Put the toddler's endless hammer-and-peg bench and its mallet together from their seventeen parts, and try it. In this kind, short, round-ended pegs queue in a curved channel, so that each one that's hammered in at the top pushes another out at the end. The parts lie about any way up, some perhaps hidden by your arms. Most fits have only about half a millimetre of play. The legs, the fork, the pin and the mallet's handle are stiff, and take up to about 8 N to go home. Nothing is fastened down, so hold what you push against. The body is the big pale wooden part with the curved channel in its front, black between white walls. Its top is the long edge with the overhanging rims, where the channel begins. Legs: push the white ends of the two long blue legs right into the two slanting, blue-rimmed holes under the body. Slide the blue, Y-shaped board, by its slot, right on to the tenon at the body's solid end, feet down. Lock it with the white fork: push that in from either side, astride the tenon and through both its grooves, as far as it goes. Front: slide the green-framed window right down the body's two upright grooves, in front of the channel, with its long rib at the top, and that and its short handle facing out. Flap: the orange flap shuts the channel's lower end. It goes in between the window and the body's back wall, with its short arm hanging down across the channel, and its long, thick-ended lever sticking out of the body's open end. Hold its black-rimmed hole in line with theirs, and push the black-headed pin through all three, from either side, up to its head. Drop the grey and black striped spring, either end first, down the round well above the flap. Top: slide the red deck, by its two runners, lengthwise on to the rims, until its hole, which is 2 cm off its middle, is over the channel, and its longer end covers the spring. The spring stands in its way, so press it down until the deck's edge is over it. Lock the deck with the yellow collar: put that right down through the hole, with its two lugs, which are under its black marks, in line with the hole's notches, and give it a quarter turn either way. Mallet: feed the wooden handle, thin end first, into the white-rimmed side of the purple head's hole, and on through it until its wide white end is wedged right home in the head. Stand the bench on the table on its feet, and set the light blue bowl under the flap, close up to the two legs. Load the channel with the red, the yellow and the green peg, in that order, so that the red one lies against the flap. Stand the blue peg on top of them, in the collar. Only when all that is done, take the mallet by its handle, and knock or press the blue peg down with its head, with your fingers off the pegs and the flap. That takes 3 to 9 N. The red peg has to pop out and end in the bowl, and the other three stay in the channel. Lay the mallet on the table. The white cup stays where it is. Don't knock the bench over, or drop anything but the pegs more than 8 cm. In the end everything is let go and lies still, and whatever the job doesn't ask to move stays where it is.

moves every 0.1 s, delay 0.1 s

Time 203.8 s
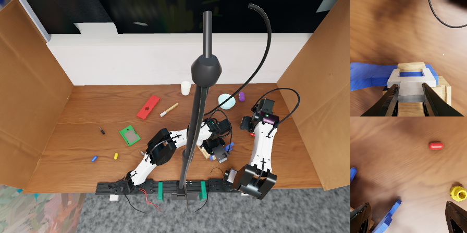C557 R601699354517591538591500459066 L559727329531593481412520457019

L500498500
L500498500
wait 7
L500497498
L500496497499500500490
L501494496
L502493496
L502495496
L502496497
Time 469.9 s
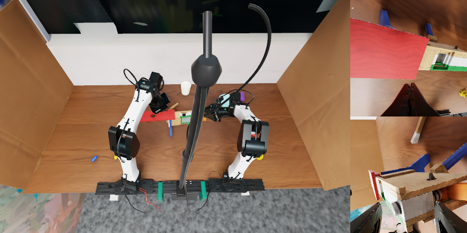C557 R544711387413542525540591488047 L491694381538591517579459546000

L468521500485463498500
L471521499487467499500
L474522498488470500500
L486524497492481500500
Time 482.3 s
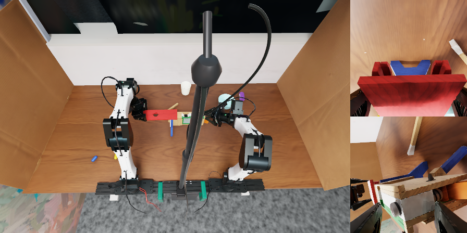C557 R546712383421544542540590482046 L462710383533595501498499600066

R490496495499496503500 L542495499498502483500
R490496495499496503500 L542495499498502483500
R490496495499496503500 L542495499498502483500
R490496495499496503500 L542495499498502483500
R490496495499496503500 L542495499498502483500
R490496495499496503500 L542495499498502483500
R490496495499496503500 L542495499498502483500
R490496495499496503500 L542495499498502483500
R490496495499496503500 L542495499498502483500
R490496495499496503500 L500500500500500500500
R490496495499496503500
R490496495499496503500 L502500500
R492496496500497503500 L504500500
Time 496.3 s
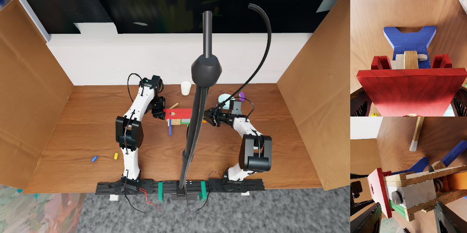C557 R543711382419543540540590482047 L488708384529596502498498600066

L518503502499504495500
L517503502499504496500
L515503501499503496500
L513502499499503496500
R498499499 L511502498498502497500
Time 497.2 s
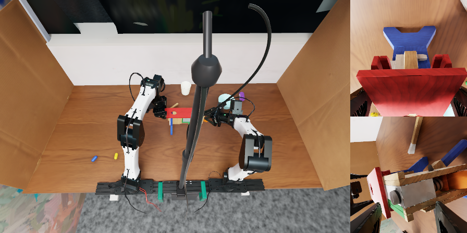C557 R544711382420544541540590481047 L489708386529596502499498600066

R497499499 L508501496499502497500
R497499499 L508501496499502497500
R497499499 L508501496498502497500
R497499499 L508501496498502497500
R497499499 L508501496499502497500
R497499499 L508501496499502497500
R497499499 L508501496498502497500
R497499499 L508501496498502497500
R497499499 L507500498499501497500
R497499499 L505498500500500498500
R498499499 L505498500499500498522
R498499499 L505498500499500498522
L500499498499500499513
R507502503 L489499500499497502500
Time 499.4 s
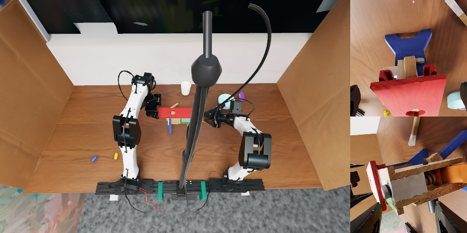C557 R544713381416542535537590479047 L479704388534594506519487597087

R509491516504500498500 L493497494526539498500
R508493512505501498500 L496502492525538499500
R508494509505502498500 L496504491522533500460
R508494509504502498500 L497504490520528501460
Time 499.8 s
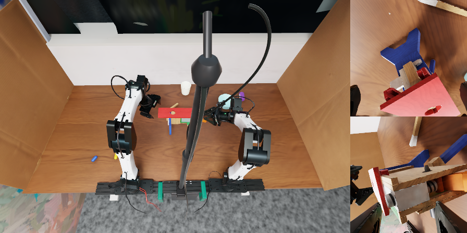C557 R544712382416542534537591480047 L477706388540590516549464580068

R508494509504502497500 L503507491515520500460
R507495509504502497500 L509509490510513500460
R506496508503502497500 L508507490505508500463
R505498505502502498500 L503510487500505502483
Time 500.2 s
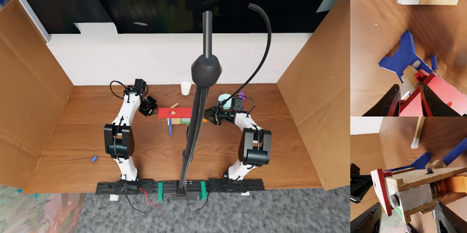C557 R545711384416541535537591482047 L478707388544587524558453566000

R504500504 L502509490499504502500
R502500502 L501503494501503502500
L501502495501503502500
L501502495501503502500
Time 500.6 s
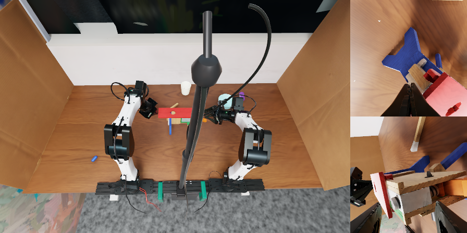C557 R546711385417542537538591482047 L478710386543588521559455566000

L501500496502502501500
L501498497
L500496499
L500495500
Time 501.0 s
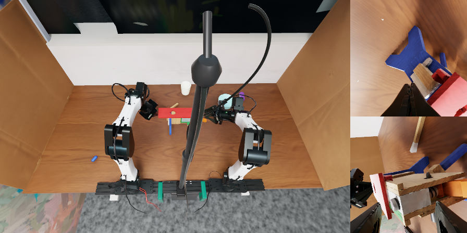C557 R546711385417542537538591483047 L478710385543588521561455565000

L500497501
L501498501
L500499500
L500499500
R497500500 L501499500500500500507
R495500500
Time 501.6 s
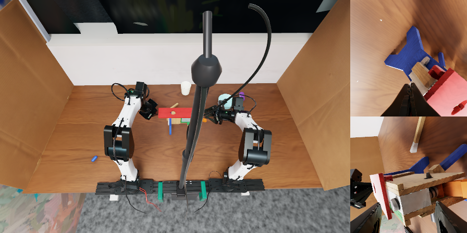C557 R546711385417542537538591483047 L478710385543588522561454564000

R492501498
R491502497
R489504495 L502501502499501500500
R488505493497500500500 L502501503499501501500
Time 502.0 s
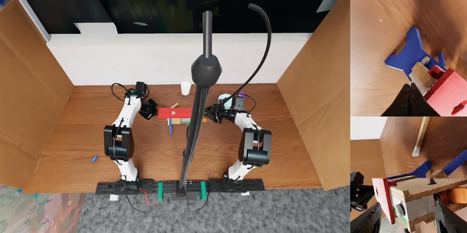C557 R545709387418541539538591485047 L478710385543588522561454564000

R491506492496500500500 L505501503
R493507491496500500500 L507501503
R495507492496499500500 L510501503
R495507492497499500500 L511501504
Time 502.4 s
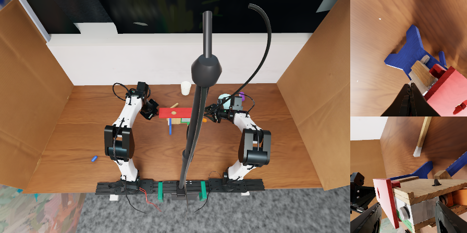C557 R544709387418541540538591484047 L480710384542588521563455563000

R495506492497499500500 L512500505
R495506492497499500500 L511500506
R496505493 L510500507
R497504495 L509501507
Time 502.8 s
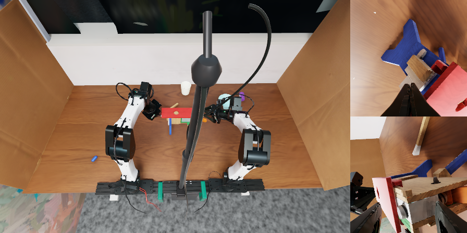C557 R543710386418542538538591483047 L484709384542588520564455563000

R499502497 L506502508
R499501498 L504502508
L502502508
L502503508
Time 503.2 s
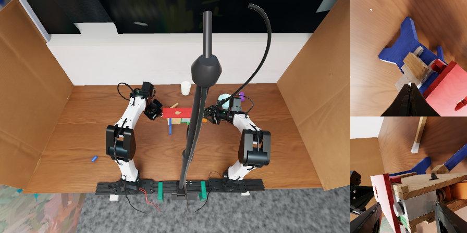C557 R543711385418542538538591482047 L485709384542588521563455563000

L501503508
L501503508
L501503506
L500503503
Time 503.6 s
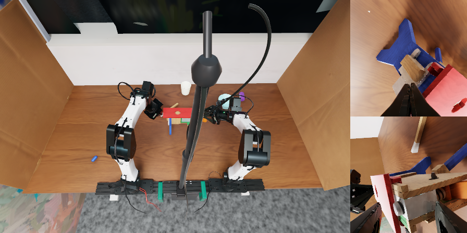C557 R543711385418543538538591482047 L485709385542588521563455563000

L500502501
hold
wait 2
R501502500500500500495 L500500500
R503504500500500500495 L501499500
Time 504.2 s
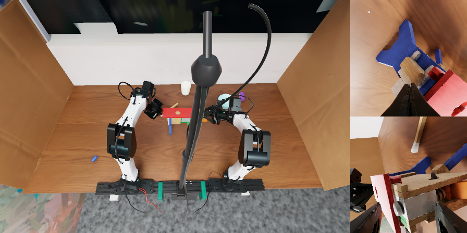C557 R543711385418543538539590481045 L485710386542588521562455564000

R503504500500500500494
R503505500500500501494
R503506500501499501494
R503506500501499501494
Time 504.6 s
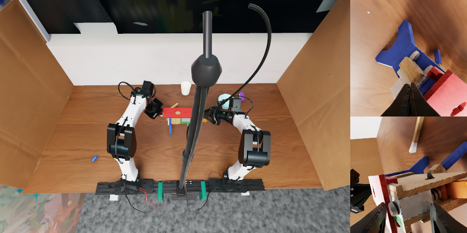C557 R543712384418543538539590481036 L485710386542588521562455564000

R503505500501499501494
R502504500501499501494
R502503500501499501495 L503500500
R502502501 L504500500
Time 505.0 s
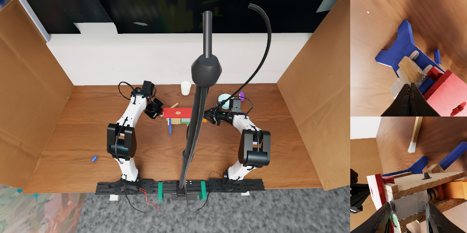C557 R544713384418543538539590481029 L486709386542588521562455564000

R502502501 L506500499
R501502501 L507501499
L507501500
R500502500 L506501501
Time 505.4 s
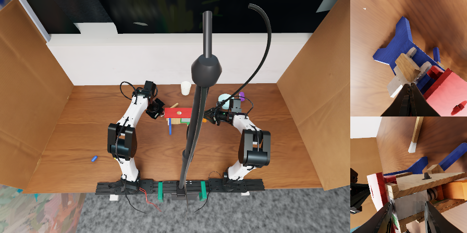C557 R544713384418543538539590482028 L488709385542588521563455564000

R500502500 L504501501
R500502500 L504501500
R500502500 L504501500
R500502500 L504500500
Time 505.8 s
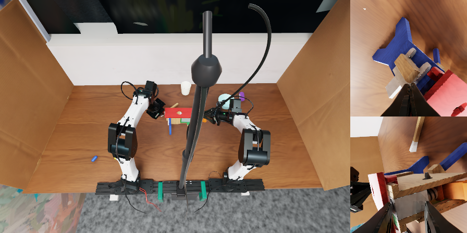C557 R544713384417542537538591483028 L488710386541589521562456565000

R501502501 L504500500
R501502501 L504500500
R501502501 L504500500
L504500499
L503500499
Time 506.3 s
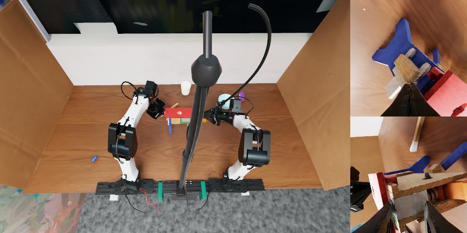C557 R544713384417542537538591482028 L488710386541589521562456564000

L503500499
L503500499
L503500499
L503500499
L502500499
L502500499
L502500499
L502500499
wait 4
R500496500 L502500499
R500492499499501500500 L502500498501502499500
R502489500 L502500499
R504487500 L502500498
R507487500 L501501498
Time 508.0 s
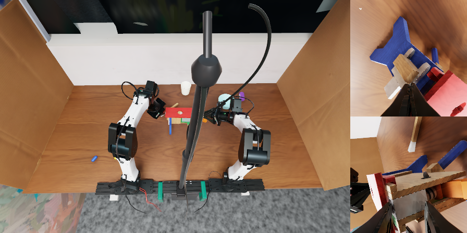C557 R545713384418544537538590479028 L489709386542588522562454564000

R509488501503499500500 L500501498
R506489501504499500500 L498501498
R504489502505498501500 L496502499
R495490503505498501519 L494502500
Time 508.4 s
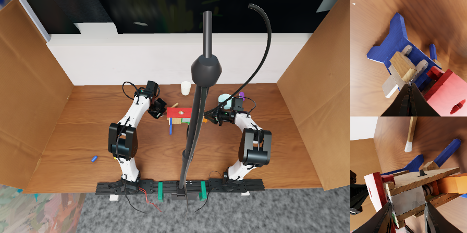C557 R546713384419545537539589477028 L491709386544587521563453562000

R488491503505498502519 L494502500
R485489503504498503510 L494501501
R482490497501497505500 L495500501
R484492493499497505500 L495500501
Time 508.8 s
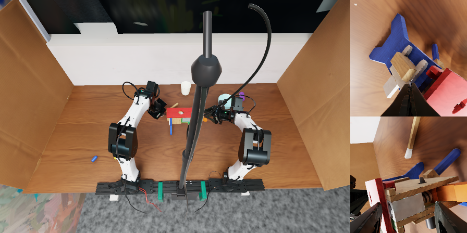C557 R547713387421546541541589480046 L490710386544588521563454562000

R485492492500496505500 L496500501
R486492491500495505500 L497500500
R486492491501495504500 L497500500
R486491491501495504500 L500500500499498501500
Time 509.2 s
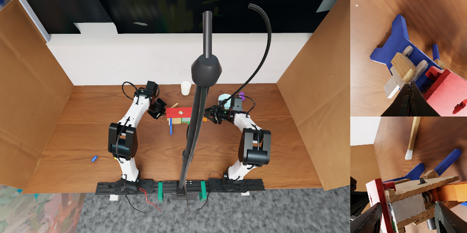C557 R546713387421546541541589479046 L490710386543588521563454562000

R486491491501495504500 L502500500
R488492492501496504500 L507500500
R490492493501496504500 L512499499
R497493497501498503500 L514499499
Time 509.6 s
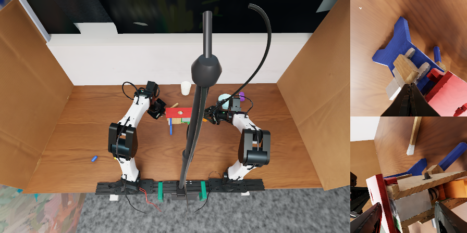C557 R543713385419545538540589480047 L489710386541589521563455563000

R499493498501499503500 L515498500
R499493498501499502500 L514498501
R499493499 L513498503
R499494500 L511498504
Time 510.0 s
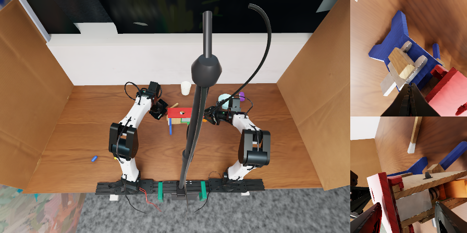C557 R543712385419544538540590480047 L492710384542589520564456563000

R500495500 L508498505
R500496500 L506498506
R501497501 L506498506
R501498501 L506498506
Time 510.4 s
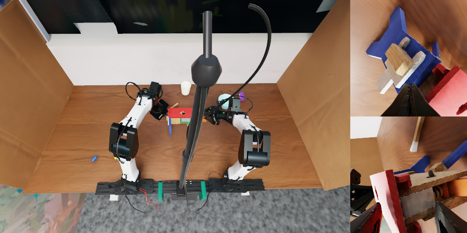C557 R543711384418543537538590481047 L493710384542589520564456564000

R501499502 L506498506
R501499502 L505497505
R501499502 L503497504
R501500502 L502497503
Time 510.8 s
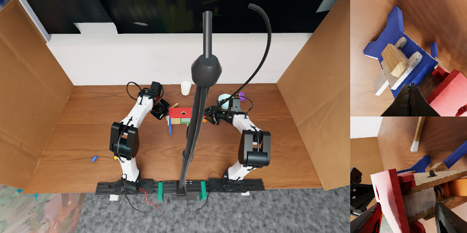C557 R542711384418543537538590481047 L494710385542589520563456564000

R501499502 L501498502
R501499502 L500498502
R501500502
R501500502
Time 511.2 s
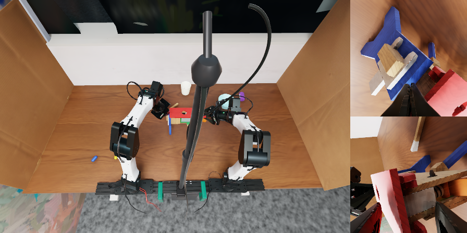C557 R542711384418543537538590481047 L494710386542588521563455564000

R501500502
R501500502
R509499502 L493501499500500500490
R516497502 L487501499
R522496503502500500460 L482506499
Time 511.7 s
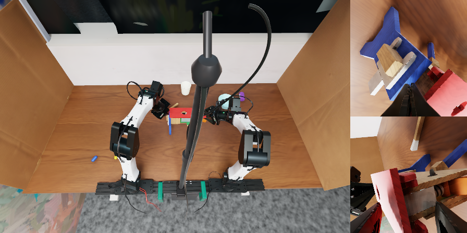C557 R543710383417543536537590479047 L494710386543588521562455564000

R528497505503501499460 L478512499
R524498506504500498474 L480520497
R521501507503501497475 L485526493
R514503507503501496475 L491524492
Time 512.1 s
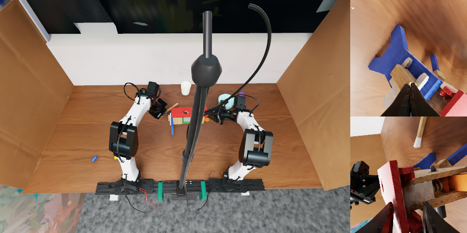C557 R547707383416541535536591480025 L491713388543587522562453563000

R510504507502502497490 L494522491
R507505507501502497490 L495515492
R505506507501503497490 L496511491
R503506507501503497490 L497509491
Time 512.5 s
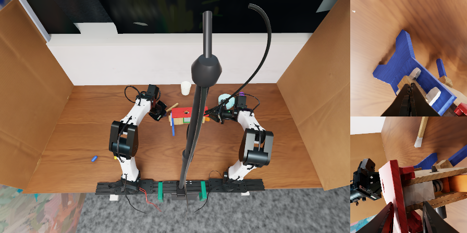C557 R548706383415540535536592482025 L491717388543587523562453563000

R502507506499503497490 L498509492
R503509503498503497490 L497509492
R504509503498503497490 L497509491497500501500
R504509503498503496490 L496509492497500501500
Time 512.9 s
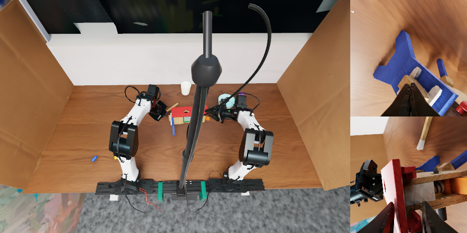C557 R548706384415539536536592483024 L491717388544587523562453563000

R504510502498503496490 L496509492497500502500
R504509503498503496490 L496509492497500502500
R504509503498503496490 L496509492497500501500
R504509502498503496490 L496508492
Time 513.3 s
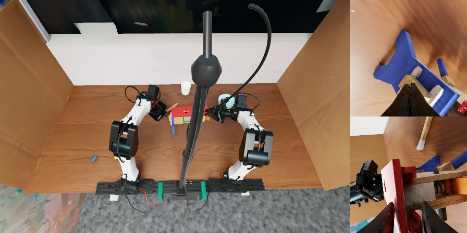C557 R548706384415539536535592483024 L491718387543588522562454563000

R504509502499502496490 L497504495
R503509502499502497490 L498500498
R503508501499502497490 L498498499
R503508501499502497490 L498498499
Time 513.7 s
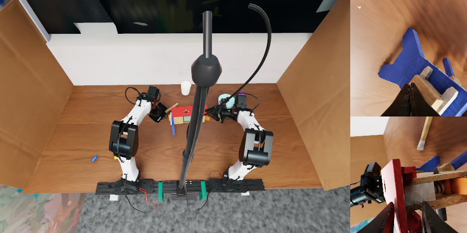C557 R548706385416539536535592483024 L490719386543588520562455564000

R503508500498502497490 L498498500
R503508500498501497490 L499498500
R503508500499501497490 L500498499
R503508500499501497490 L500498499
R503508500499501498490 L500498499
R503508500 L500497500
R502507500 L500497500
R502507500 L500497500
R503507500498501498490 L500498500
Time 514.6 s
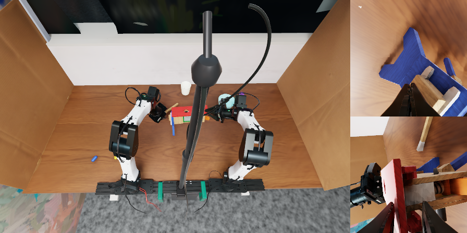C557 R548706385416539537536592483024 L490719385543588520563455564000

R502507500498501498490
R503506500498502498490
R502506500498502498490
R502506500498502498490
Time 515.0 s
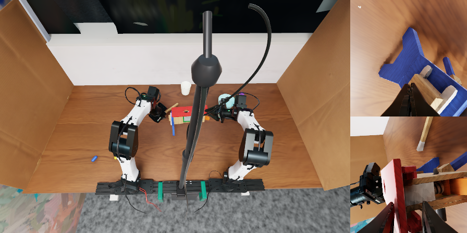C557 R548706385416539537536592484024 L490719385543588520563455564000

R502506500498502498490
R502506500498502498490
R502506501498502498490
R502505501
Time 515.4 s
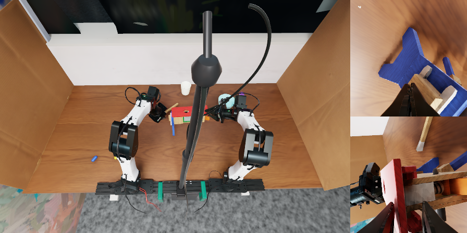C557 R548706384416540537536592484024 L490719385543588520563455564000

R502505501
R502504501
R502504501
R502504501
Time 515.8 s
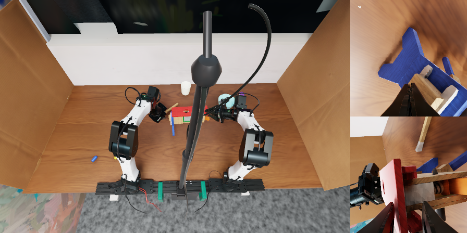C557 R548706385416540537536592483024 L490719385543588520563455564000

R501503501
R502503501
R502503501
R502503501
R502503501
R502503501
R501503501
R501502501
R502502499
R502502497
R502502495500500500490
R501501493
